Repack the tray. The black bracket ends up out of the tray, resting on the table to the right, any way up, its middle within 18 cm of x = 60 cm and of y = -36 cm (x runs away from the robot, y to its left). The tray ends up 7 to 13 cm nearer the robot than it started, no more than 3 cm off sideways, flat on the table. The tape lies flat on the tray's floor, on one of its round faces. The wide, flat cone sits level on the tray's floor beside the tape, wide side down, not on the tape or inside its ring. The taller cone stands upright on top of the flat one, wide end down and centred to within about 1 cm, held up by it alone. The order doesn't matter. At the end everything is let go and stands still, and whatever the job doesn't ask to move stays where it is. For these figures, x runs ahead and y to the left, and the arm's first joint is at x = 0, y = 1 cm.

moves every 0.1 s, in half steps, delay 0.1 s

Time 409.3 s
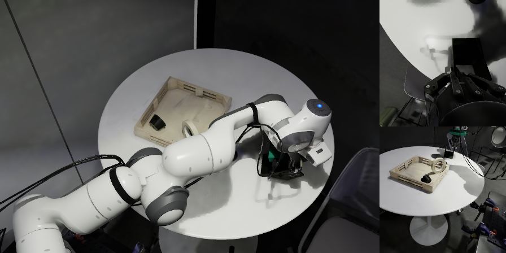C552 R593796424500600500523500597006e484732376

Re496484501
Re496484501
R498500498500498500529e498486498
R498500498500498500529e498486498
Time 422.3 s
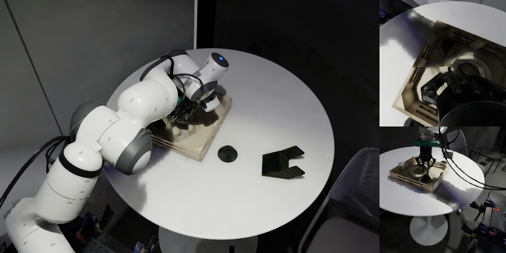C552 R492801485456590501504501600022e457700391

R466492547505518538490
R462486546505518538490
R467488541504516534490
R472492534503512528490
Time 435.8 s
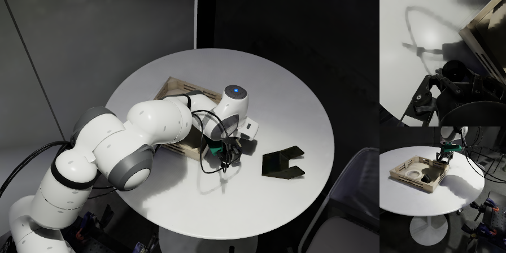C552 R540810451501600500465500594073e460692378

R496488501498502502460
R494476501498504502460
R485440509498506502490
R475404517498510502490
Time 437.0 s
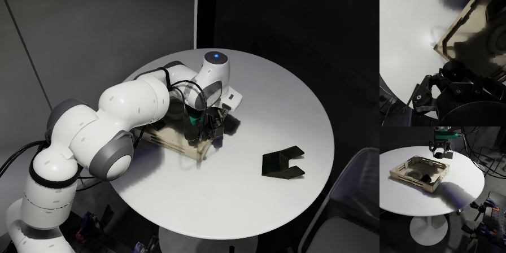C552 R525787464503600500475501597073e449683378

R428504538501520508490
R432526539501518506490
R439546536503518506490
R451560533503518506490
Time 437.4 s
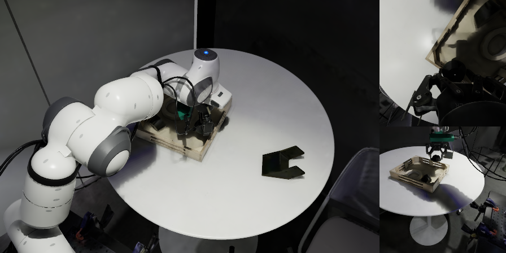C552 R515791469501600499481502598073e447683380

R468550524503516504490
R478548522503514504490
R485542519503512504490
R487538519502512502490
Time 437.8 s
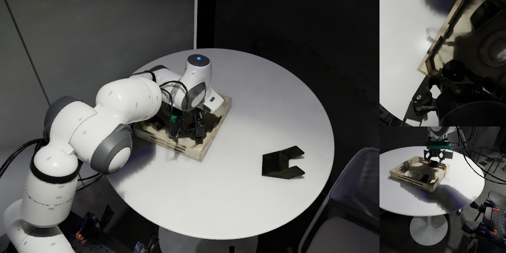C552 R511799471500600499486501599073e447685382

R489536518502510502490
R491530516502510502490
R493524516502508502490
R496514513500508502490
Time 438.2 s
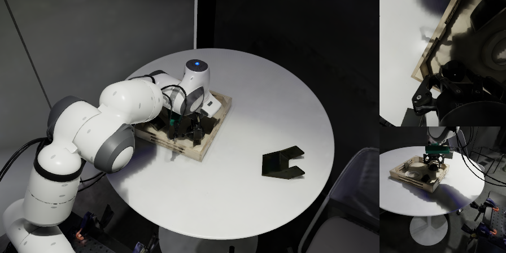C552 R510805472500600500488500599073e448686384

R496512513500508500490
R498512513500508500490
R498514513502506500490
R500516510500506500490
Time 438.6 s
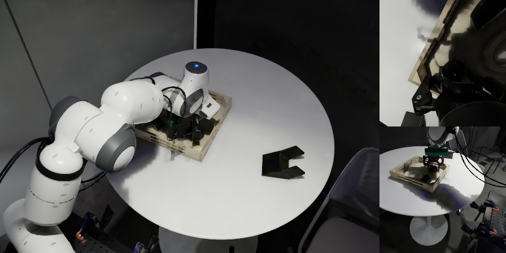C552 R509806472499600500488500599073e449687385

R501512508500506500490
R501506508500506500490
R502502510500506500490
R502498510500506500490
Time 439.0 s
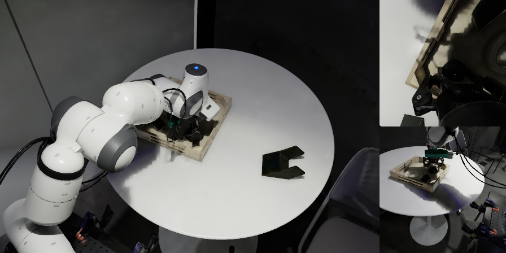C552 R509809472499600500488500599072e449688385

R502498510500506500490
R502498510500506500490
R502498510500506500490
R502498510500506500490
R504498509
R503498508
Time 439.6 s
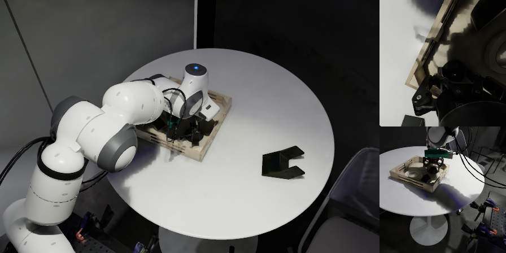C552 R509809473499600500490500600072e449688385

R505498505
R503500504
R503500504
R503500504
R503498504
R505498503
R503498504
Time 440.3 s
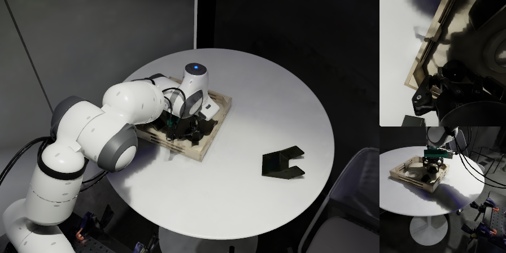C552 R509808473499600500491500600072e449688385

hold
hold
hold
hold
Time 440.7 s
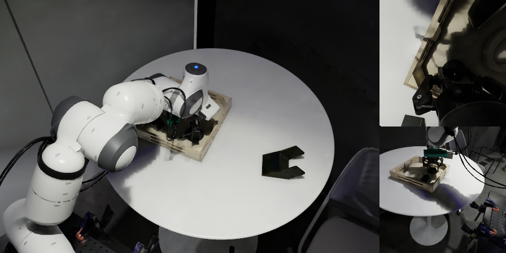C552 R509808473499600500491500600069e449688385

hold
hold
R499502496
R499504496
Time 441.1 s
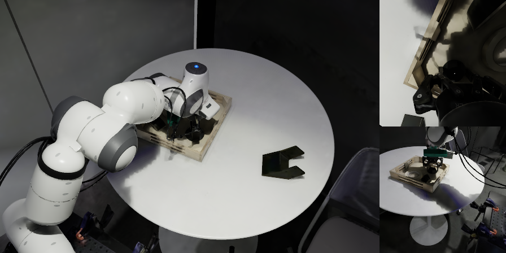C552 R509808474500600500491500600068e449688386

R499504496
R499504496
R499504496500500500516
R499504496500500500516
R499504496500500500516
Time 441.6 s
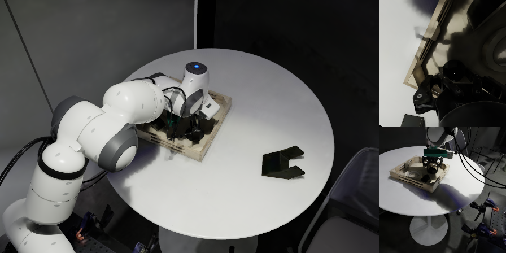C552 R509808474500600500491500600073e450689386

R499502496500500500511
hold
hold
R500496500
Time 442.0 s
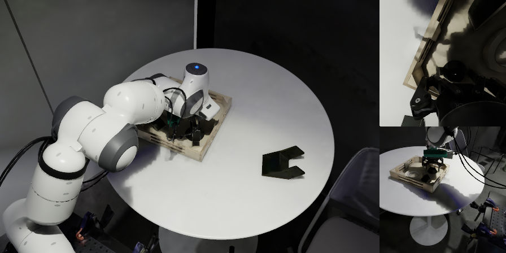C552 R509809473499600500491500600084e449688386

R500496500
R500496500
R500496500
R500496500
R500496500
R500486500
R500474500
R490454500504496497500
R479436498505490495500
R459430497512480488500
R438430495517470485500
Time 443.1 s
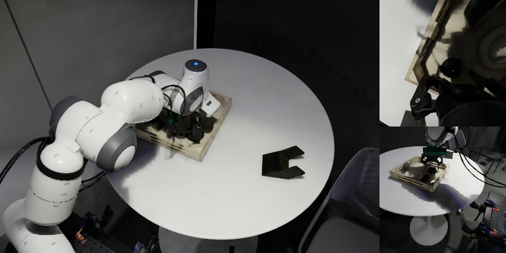C552 R509802476502600503489497599084e447686384

R423436492521460480500
R414442485524456477500
R413446481524454475500
R412448478526454473500
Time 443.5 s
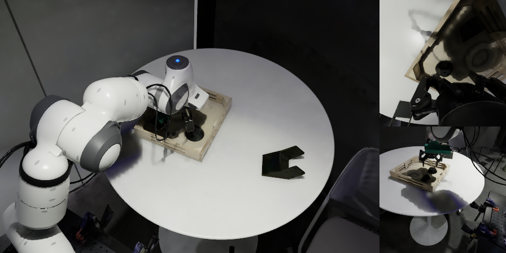C552 R500794479511598516471488595084e439678377

R416448477526454473500
R418446476526454473500
R420452476524454473489
R426460475524458475489
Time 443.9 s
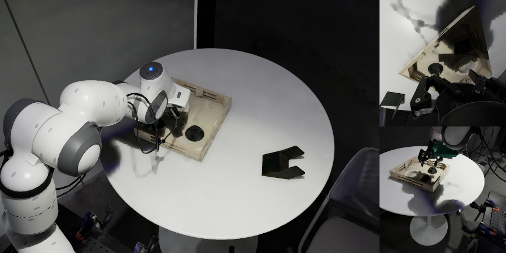C552 R488787480518593532449481584082e430672370

R442472474519468480491
R453486474515474483500
R463496476512478486500
R470500481510482488500
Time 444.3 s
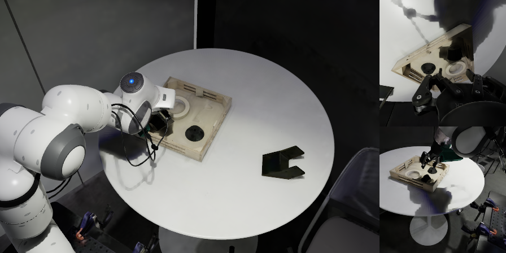C552 R480785480520589542437479575072e425669366

R477502484510484488500
R481500485508486490500
R489496484507490493500
R491498485505492493500
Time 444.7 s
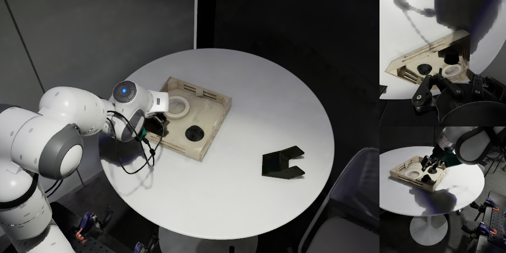C552 R476786479520586548430478568072e424669366

R492498487504492491500
R490500488506492491500
R490502488504492491500
R494500487503494493500
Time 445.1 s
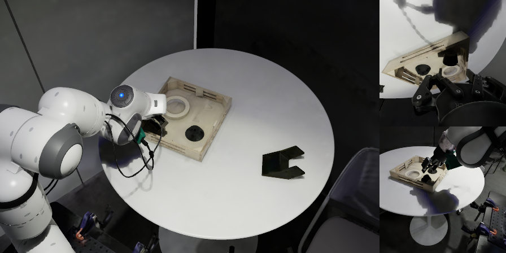C552 R474787479520584550428478566072e423669366

R500498488501494496500
R502496489501496496500
R504494491
R506494491
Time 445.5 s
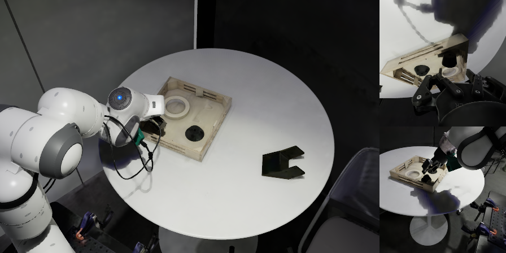C552 R473787479520584551427478565072e423669366

R506494491
R506494491
R506494491
R506496489
R504496489
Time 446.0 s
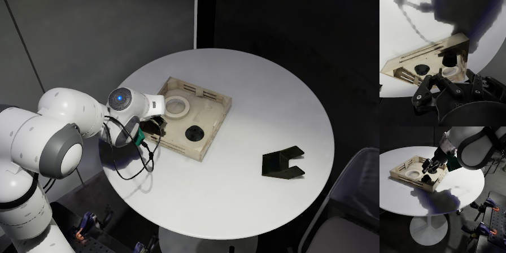C552 R473787479521584551427479564072e423669366

R501496492
R499496496
R497496496
R497496496
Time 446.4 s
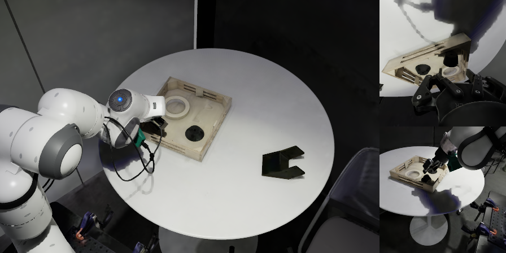C552 R474787478521583551426479564072e423669366

R497496496
R497496496
R498496498
R498496498
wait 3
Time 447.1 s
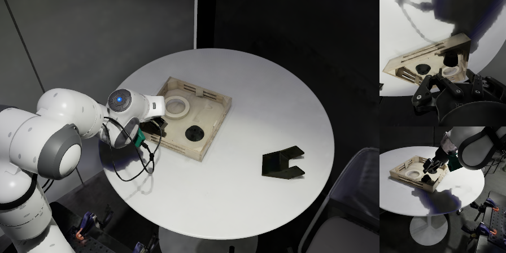C552 R474787478521583551426479564072e423669366

hold
R500512500
R500526502
R501548508
R505564515
R504564520
R507562525
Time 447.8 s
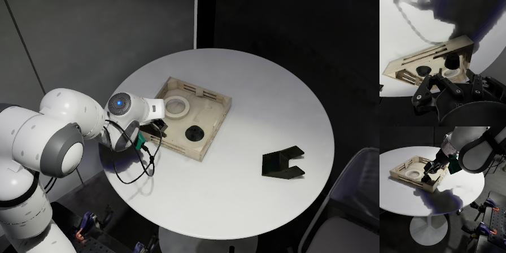C552 R474792477522583551426480564072e424670368

R510554531
R512546534
R515540536
R512534532
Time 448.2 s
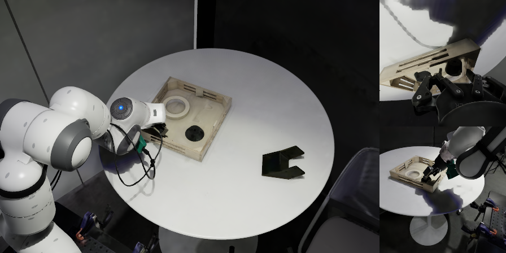C552 R474797479521583551426480564072e427672373

R511532528
R511530526
R511530526
R511532526
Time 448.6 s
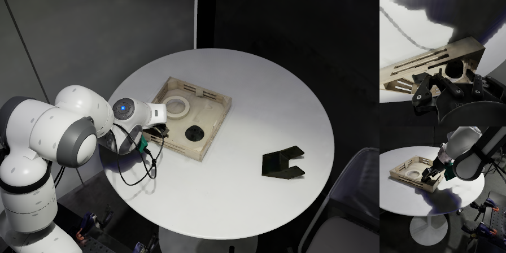C552 R475800481521583551426479564072e429674376

R511530526
R510526523
R508522519
R507518517
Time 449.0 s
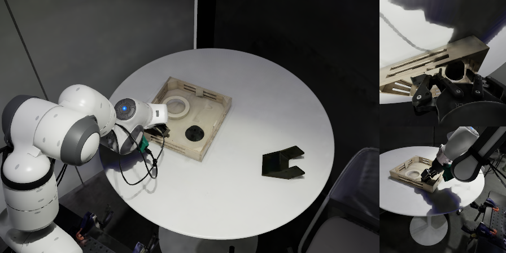C552 R475801482521583551426479564072e430675378

R507516515
R507516515
R507516515
R506516513
R506516513
R506516513
R506516513
R506516513
R505516513
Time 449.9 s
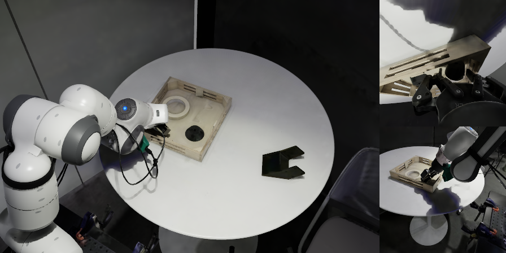C552 R476802482521583551426479564072e430675379

R504512511
R501506508
R501502504
hold
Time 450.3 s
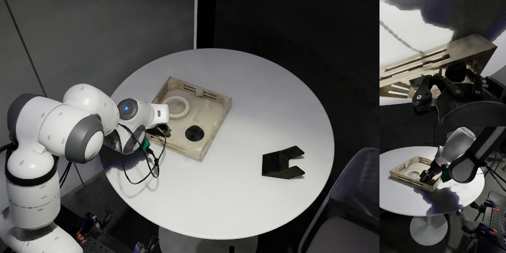C552 R476804484521583551426479564072e431677381

hold
hold
R498498500500500500460
R498498500500500500460
R498498500500500500460
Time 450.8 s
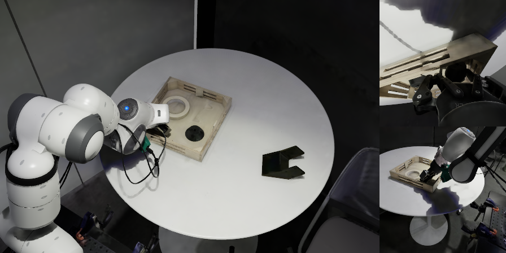C552 R476804484521583551426479564061e431677381

R500498500500500500460
R500498498500500500460
R500498498500500500460
hold
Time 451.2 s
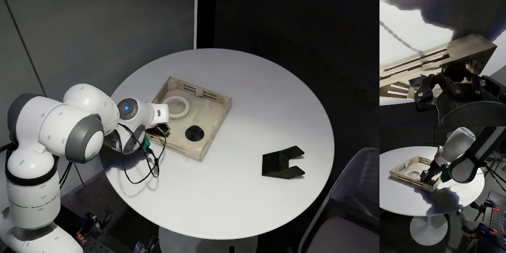C552 R476803484521583551426479564061e431676380

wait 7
R501492496
R501486494498498498490
R506478491487492498490
R510470486479486498490
R517472485469478498490
R523474483461472497490
R530480484457468496490
